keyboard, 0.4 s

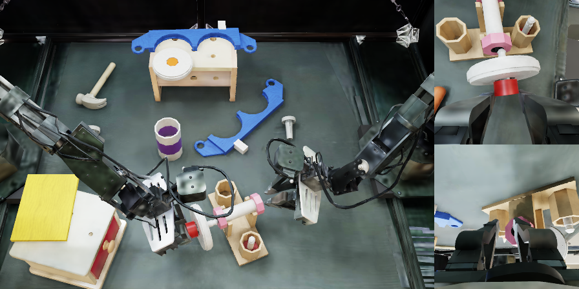R 123 785 388, -69 71 10, -14 0 -99, 16. L -47 786 312, 52 85 -1, 22 -15 -96, 29. Camera 857, 2 84 55, 100 -2 0

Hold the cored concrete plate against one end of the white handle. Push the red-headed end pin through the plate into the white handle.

R> a2 s1 x1 L> d6 f1 w4 x14
